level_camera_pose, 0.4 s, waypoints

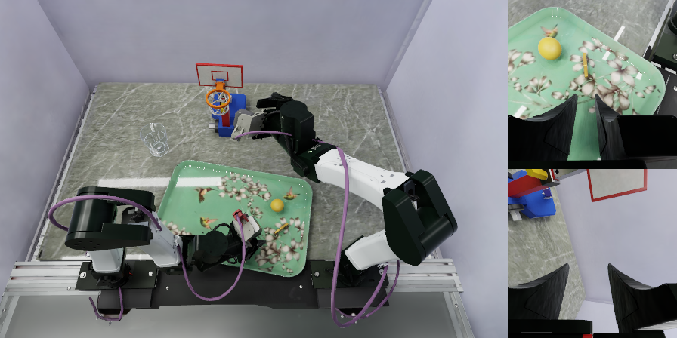R 57 627 594, -45 21 87, 18 -93 31, 56. L 30 828 290, 83 28 49, 51 -3 -86, 24. Camera 878, 1 85 53, 100 -1 0
R514657399455521587518407531056 L508707323583528549551497414024

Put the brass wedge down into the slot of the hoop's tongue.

R514656399455520587518407531056 L509710323579528554557499418024
